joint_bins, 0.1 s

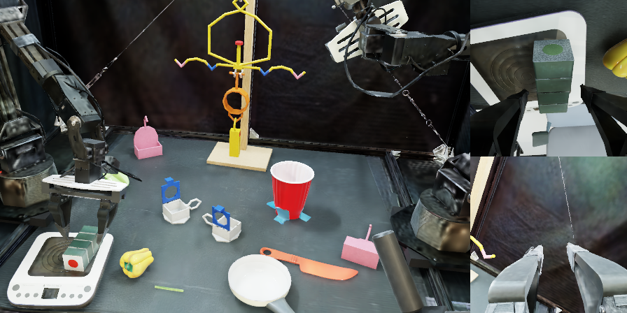R joints 20 -29 30 -89 97 60, 139 -223 437, 97 24 -1, 21 -82 53, 25. L joints -29 -10 46 -18 48 -108, -183 251 77, -26 1 -97, -1 -100 -1, 56. Camera -808 -98 618, 88 9 -47, 12 -99 4

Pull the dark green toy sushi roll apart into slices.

128 128 128 128 128 128 103 127 130 129 128 126 128 229
